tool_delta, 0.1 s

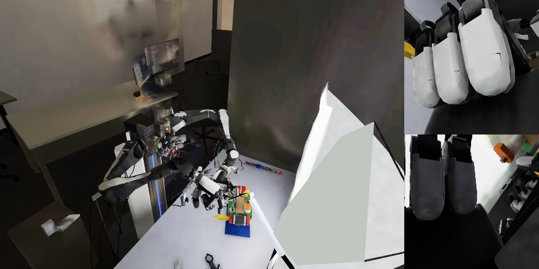R 25 815 700, 16 99 3, -90 14 41, 89, tips 28 132 76, 31 16 84, 22 77 10, 38 76 -3, 52 74 -17. L 151 852 798, 44 64 -63, -82 0 -58, 13, tips 33 -88 72, 34 -48 74, 21 -71 12, 35 -70 -1, 51 -70 -13. Camera 1092, 0 53 85, 100 0 0

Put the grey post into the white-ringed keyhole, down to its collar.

R500500500500500500505t500500500i500500500m500500500 L495500503500499500487t500500500i500500500r500500500
